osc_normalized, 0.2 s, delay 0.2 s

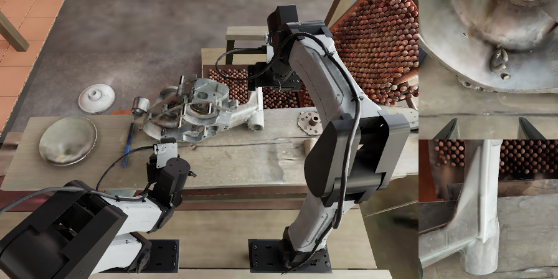R 434 -157 169, 32 1 -95, 0 -100 -1, 88. L 284 156 46, 87 26 -41, 19 -96 -20, 37. Camera -7 6 696, 46 1 -89, 0 -100 -1

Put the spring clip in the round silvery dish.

[0.000, 0.000, 0.000, 0.000, 0.000, 0.000, -0.79, 0.005, 0.000, -0.005, 0.001, -0.007, 0.005, 0.26]
